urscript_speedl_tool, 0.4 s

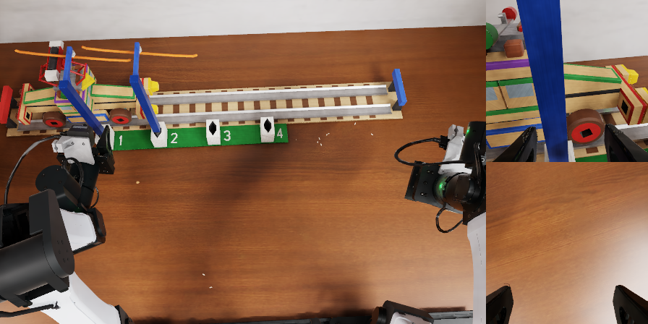R 346 708 236, 11 92 36, 96 0 -29, 68. L -323 788 391, 5 14 99, 100 2 -5, 46. Camera 899, 0 93 37, 100 0 0

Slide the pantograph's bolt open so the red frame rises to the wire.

speedl(in_tool([0.000, 0.000, 0.000, 0.00, 0.00, 0.00]), a=5) # right
rq_move(68) # right
speedl(in_tool([0.001, -0.005, 0.055, 0.02, -0.01, 0.02]), a=5) # left
rq_move(126) # left
